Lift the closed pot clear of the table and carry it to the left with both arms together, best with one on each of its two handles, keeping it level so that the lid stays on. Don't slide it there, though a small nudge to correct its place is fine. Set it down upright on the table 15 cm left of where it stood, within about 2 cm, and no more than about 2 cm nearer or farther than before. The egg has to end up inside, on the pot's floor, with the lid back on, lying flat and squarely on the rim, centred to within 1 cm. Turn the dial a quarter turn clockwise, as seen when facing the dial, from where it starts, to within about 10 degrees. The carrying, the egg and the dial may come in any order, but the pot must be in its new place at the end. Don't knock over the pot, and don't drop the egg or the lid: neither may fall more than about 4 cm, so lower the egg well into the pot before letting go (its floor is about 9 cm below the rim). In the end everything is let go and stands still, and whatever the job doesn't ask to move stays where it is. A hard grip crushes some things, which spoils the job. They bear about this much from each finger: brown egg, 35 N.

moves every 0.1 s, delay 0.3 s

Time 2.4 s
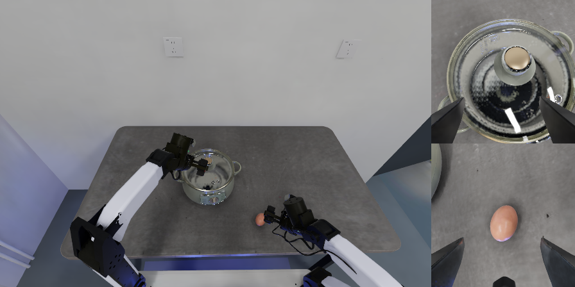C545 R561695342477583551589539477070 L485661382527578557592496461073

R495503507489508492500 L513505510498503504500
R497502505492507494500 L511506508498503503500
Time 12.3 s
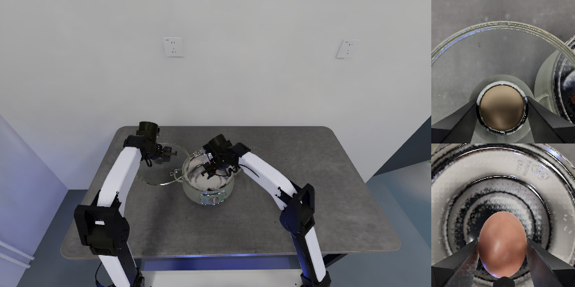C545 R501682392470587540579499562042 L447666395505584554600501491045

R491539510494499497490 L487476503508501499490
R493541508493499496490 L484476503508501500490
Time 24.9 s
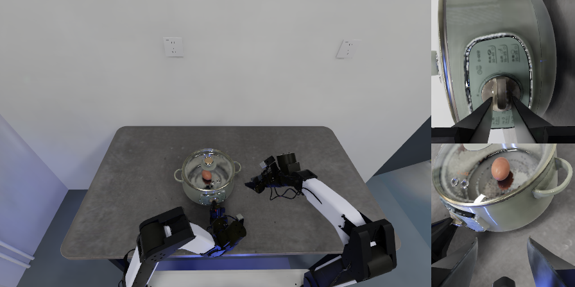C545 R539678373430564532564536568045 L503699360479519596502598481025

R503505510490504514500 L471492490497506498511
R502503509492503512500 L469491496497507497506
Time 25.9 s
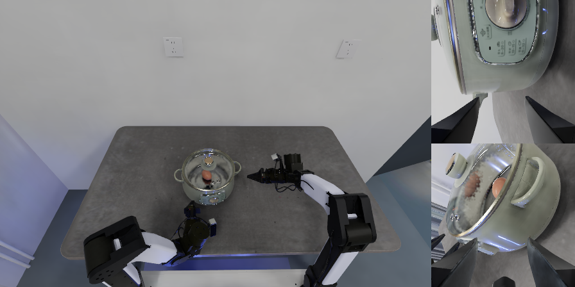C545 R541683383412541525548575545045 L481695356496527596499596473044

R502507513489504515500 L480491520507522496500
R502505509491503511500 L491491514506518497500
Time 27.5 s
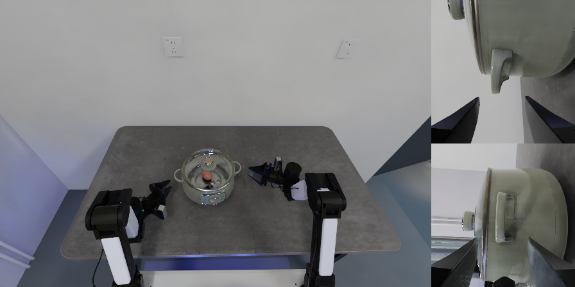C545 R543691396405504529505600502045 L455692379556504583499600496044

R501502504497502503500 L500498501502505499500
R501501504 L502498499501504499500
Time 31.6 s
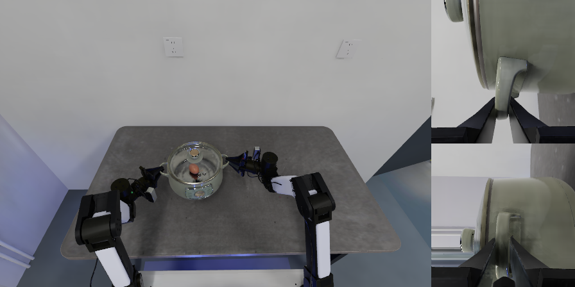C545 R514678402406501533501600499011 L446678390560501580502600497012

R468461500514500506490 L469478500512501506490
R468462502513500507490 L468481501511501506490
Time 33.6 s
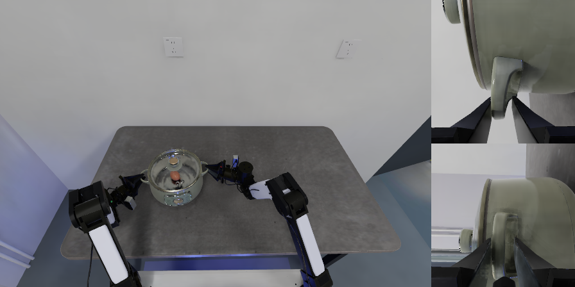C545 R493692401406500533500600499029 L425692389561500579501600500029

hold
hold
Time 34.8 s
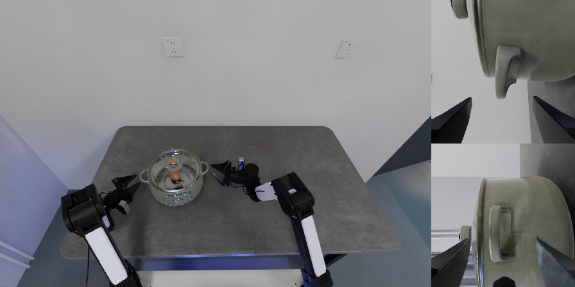C545 R501692399406503535502600497059 L419690383559500581501600500059

R508489496 L496491492
R510484496 L496486491
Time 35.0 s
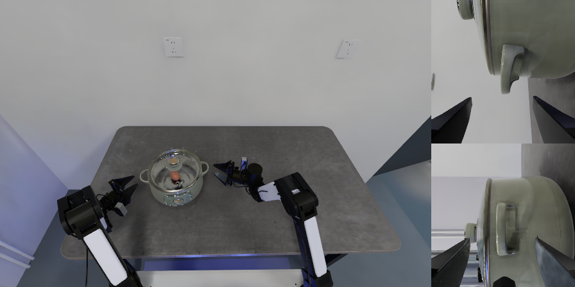C545 R503691398406502535502600497059 L418689381559500580501600500059

R507487497 L497490493
R503495499 L500498496
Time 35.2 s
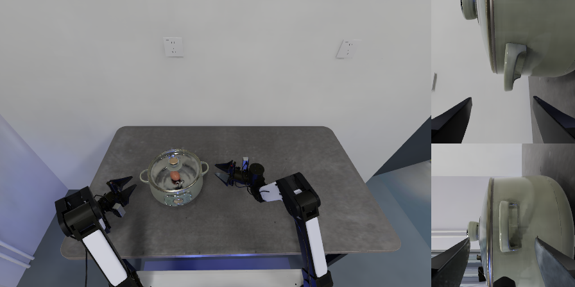C545 R505690397406502534501600497059 L417688380560499580501600500059

L501501498
L501501498
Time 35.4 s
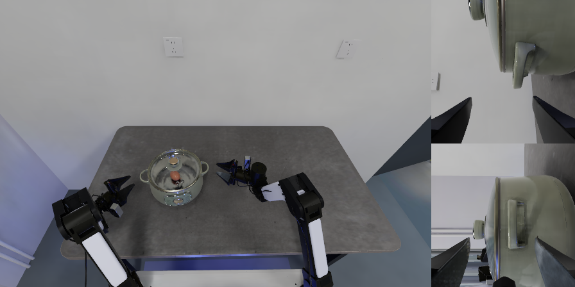C545 R506687397406502535501600498059 L416685378560499580500600501059

L501500498
hold
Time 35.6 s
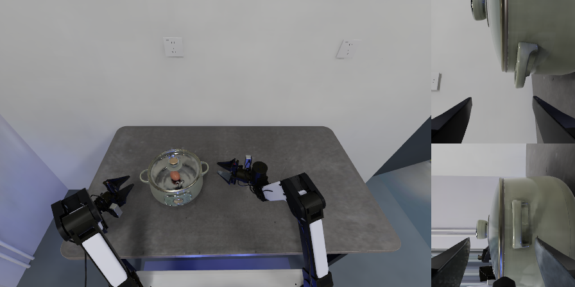C545 R507686397406501534501600499059 L415685378560499580500600501059

hold
hold
hold
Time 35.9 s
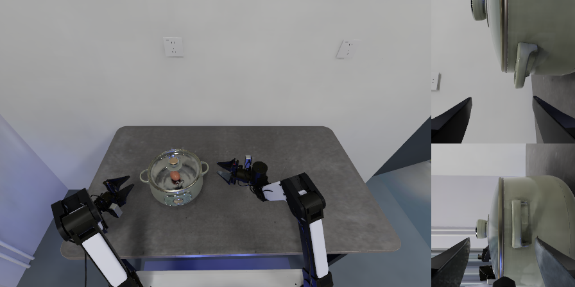C545 R507686396406502534501600498059 L416685378560499580500600501059

hold
hold
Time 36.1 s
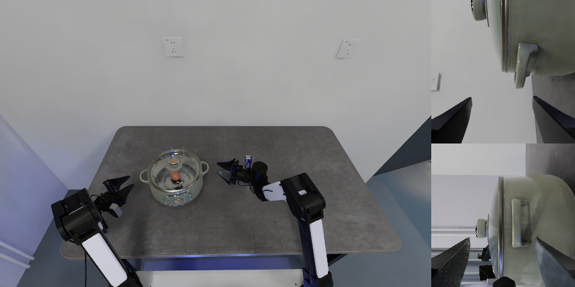C545 R507686396406502534501600498059 L416685378560499580501600500059

hold
hold
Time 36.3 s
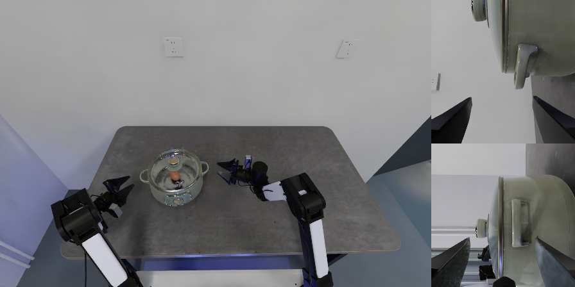C545 R507686396406502534501600498059 L416685378560499580501600500059

hold
hold
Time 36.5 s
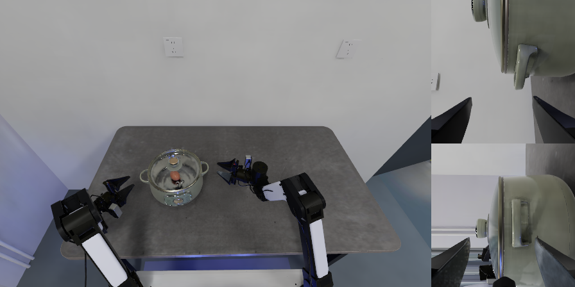C545 R507686396406502534501600498059 L416685377560500580501600500059

hold
hold
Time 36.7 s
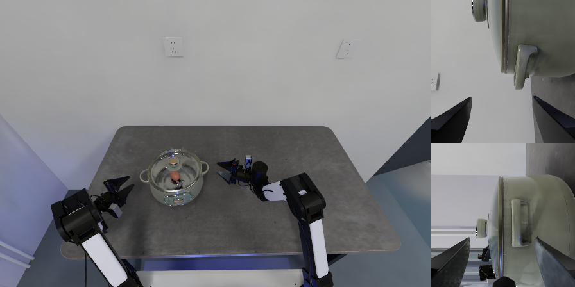C545 R507686396406502534501600498059 L416685377560500580501600500059

hold
hold
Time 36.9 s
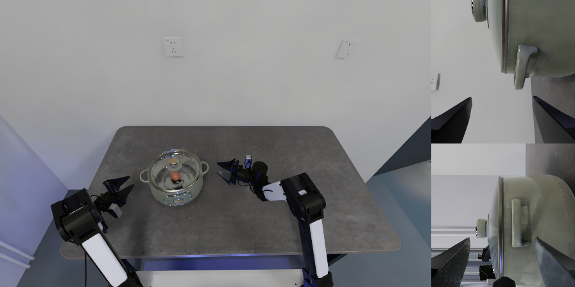C545 R507686396406502534501600498059 L416685377560500580501600500059

hold
hold
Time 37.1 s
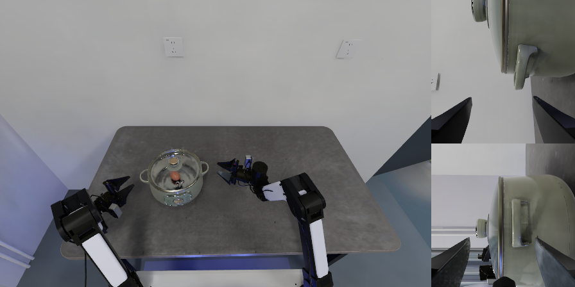C545 R507686396406502534501600498059 L416685377560500580501600500059

hold
hold
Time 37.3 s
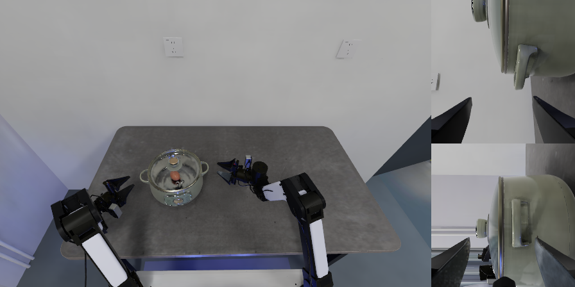C545 R507686396406502534501600498059 L416685377560500580501600500059

done
